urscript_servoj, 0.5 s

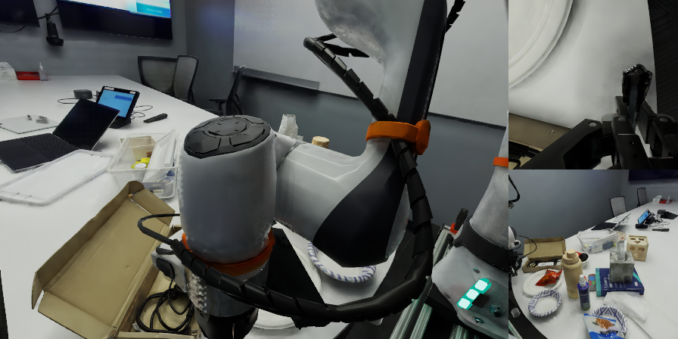R joints 19 29 37 -137 -43 154 31, 225 419 41, -2 -2 -100, -87 49 1, 14. Camera 81 547 444, 62 -65 -44, -69 -72 8
servoj([0.3277, 0.4998, 0.6436, -2.3901, -0.7426, 2.6859, 0.5344])
rq_move(215)

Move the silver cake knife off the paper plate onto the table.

servoj([0.3918, 0.5587, 0.5711, -2.3532, -0.8172, 2.7078, 0.5868])
rq_move(254)
